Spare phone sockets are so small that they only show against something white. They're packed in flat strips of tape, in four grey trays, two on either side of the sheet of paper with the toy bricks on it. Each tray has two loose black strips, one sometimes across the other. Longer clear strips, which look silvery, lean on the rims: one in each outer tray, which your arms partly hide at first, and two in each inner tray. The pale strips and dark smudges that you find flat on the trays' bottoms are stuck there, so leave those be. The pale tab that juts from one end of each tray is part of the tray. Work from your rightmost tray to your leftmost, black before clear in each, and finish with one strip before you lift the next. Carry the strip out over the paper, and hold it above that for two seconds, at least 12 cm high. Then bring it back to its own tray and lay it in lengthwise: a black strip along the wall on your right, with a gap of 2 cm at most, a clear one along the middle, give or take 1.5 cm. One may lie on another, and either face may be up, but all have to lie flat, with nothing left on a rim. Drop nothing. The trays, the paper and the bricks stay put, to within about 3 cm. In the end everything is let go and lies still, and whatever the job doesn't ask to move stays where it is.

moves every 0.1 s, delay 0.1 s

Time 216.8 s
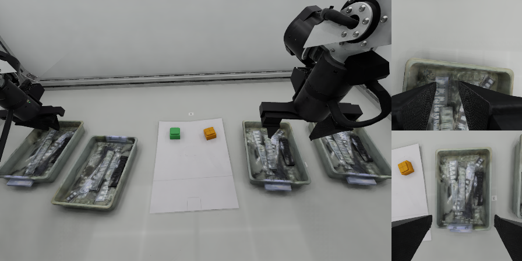C547 R550578319502598518600499491088 L385605353498597523600500507034

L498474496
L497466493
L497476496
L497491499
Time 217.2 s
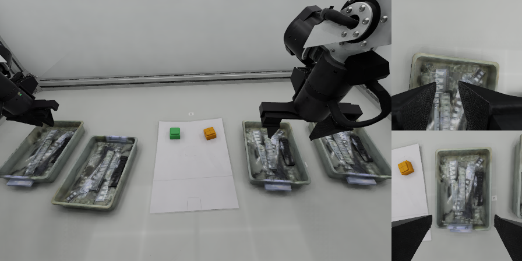C547 R550578319502598518600499491088 L386597351498597523600500507034

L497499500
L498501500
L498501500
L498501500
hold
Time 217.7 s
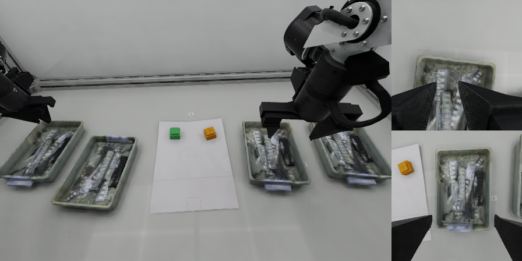C547 R550578319502598518600499491088 L385595351498597524600501508034

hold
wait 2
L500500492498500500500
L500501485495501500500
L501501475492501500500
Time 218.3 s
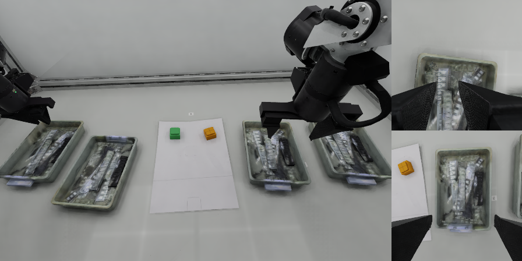C547 R550578319502598518600499491088 L385596350498598522600500507034

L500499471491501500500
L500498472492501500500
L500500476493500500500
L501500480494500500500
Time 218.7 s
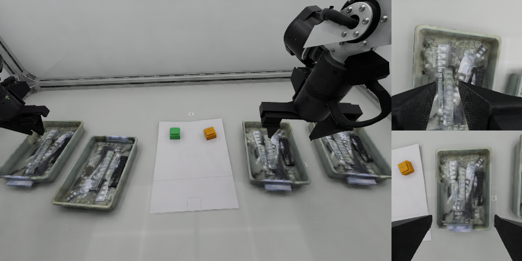C547 R550578319502598518600499491088 L385596340499599511600501506034

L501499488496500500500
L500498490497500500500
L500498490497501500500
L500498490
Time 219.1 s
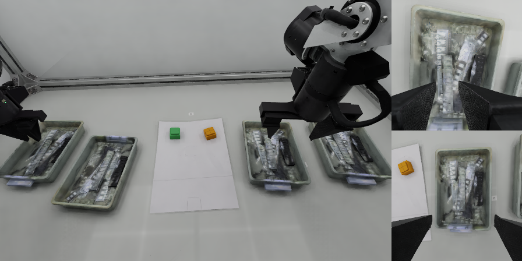C547 R550578319502598518600499491088 L385597335499600505600501505034

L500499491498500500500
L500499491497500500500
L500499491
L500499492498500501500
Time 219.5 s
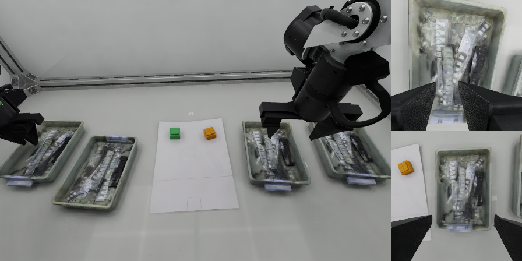C547 R550578319502598518600499491088 L385597331500600501600500505034

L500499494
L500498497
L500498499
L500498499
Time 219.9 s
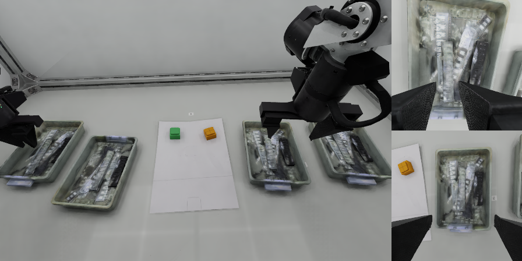C547 R550578319502598518600499491088 L385597330499600500600501505034

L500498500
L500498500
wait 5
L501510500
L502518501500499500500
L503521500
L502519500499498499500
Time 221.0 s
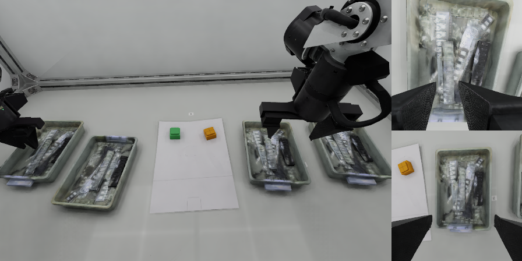C547 R550578319502598518600499491088 L385599330498600501600502505034

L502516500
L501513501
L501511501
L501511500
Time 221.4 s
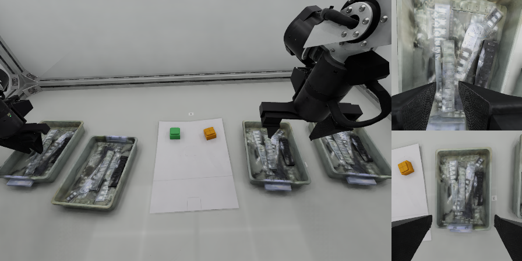C547 R550578319502598518600499491088 L385604330499600500600501506034

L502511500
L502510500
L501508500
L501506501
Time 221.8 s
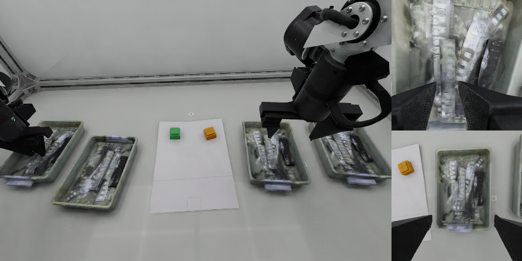C547 R550578319502598518600499491088 L385607329499600500600501506034

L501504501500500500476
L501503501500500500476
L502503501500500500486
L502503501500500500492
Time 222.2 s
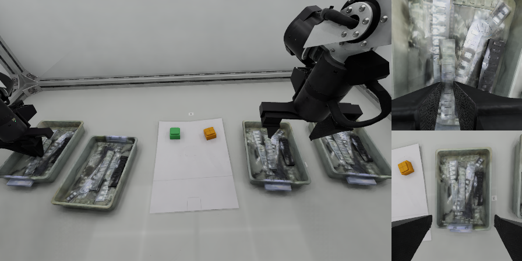C547 R550578319502598518600499491088 L385608329499600500600501506019

L502503501500500500492
L501503500500500500492
L501502500
L501502500
L501502500
L501502500
L501502500
L501502500
L501502500
L501502500
L501492500
L501482500
L509468500
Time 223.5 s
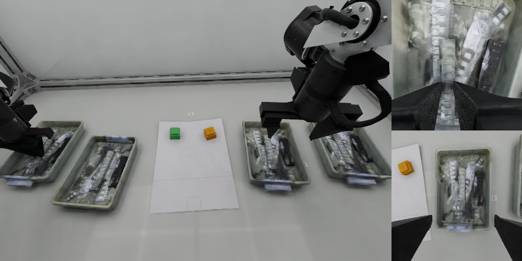C547 R550578319502598518600499491088 L386607329499600499600502506019

L516458502
L525465503502502500490
L530479502
L534488499
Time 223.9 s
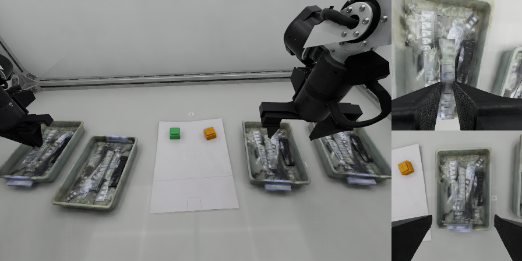C547 R550578319502598518600499491088 L393595330498600500600502506019

L535491497500502500490
L534490497
L533489498
L533489497500502500490
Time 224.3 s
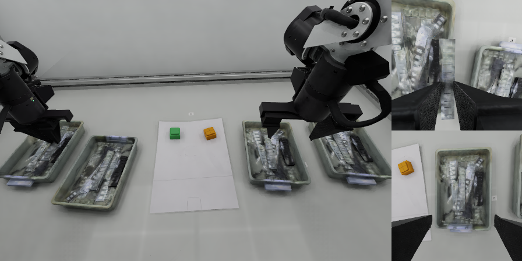C547 R550578319502598518600499491088 L407593330499600500600501505019

L533489497
L533489497
L533489498500502500490
L533489499
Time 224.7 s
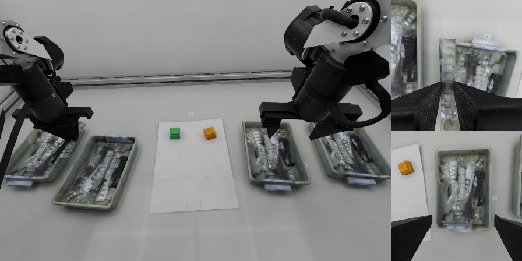C547 R550578319502598518600499491088 L421590329499600499600501503019

L533488500
L533488500501502500490
L533488500
L534488500
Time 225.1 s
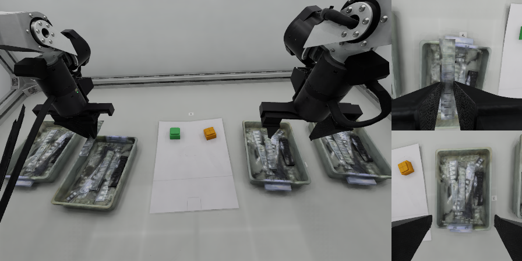C547 R550578319502598518600499491088 L434587329499600499600501501019

L533488500501502500490
L533489500
L533489500
L533489500500502500490
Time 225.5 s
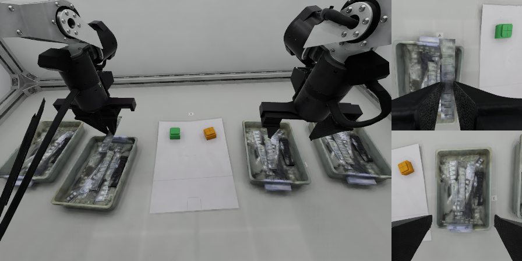C547 R550578319502598518600499491088 L448584328499600500600501499019

L533489500
L533489501501502500490
L534488501
L534488501
